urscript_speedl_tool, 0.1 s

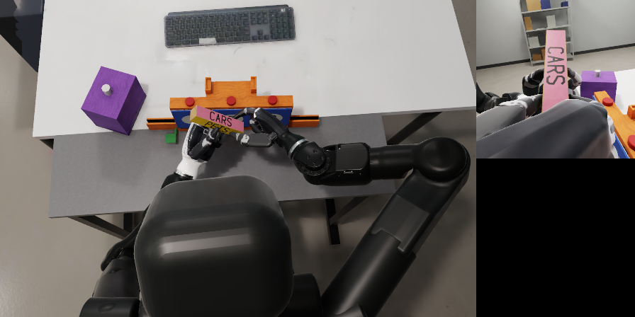R -28 865 353, -99 11 1, 2 12 99, 27, tips -22 91 167, -23 138 175, -27 102 120, -46 104 116, -64 103 111. L -60 844 356, 58 -80 11, 1 15 99, 26, tips -6 91 165, -5 139 175, 7 100 122, 26 105 118, 44 108 116. Camera 1146, -2 95 31, 100 2 0

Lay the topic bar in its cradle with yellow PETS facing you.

speedl(in_tool([0.011, -0.001, 0.005, -0.01, 0.02, -0.05]), a=5) # right
rq_move(255) # right
set_thumb([0.000, 0.000, 0.000]) # right
set_index([0.000, 0.000, 0.000]) # right
set_middle([0.000, 0.000, 0.000]) # right
set_ring([0.000, 0.000, 0.000]) # right
set_little([0.000, 0.000, 0.000]) # right
speedl(in_tool([-0.003, -0.003, 0.003, 0.00, 0.00, 0.00]), a=5) # left
rq_move(97) # left
set_thumb([0.000, 0.000, 0.000]) # left
set_index([0.000, 0.000, 0.000]) # left
set_middle([0.000, 0.000, 0.000]) # left
set_ring([0.000, 0.000, 0.000]) # left
set_little([0.000, 0.000, 0.000]) # left
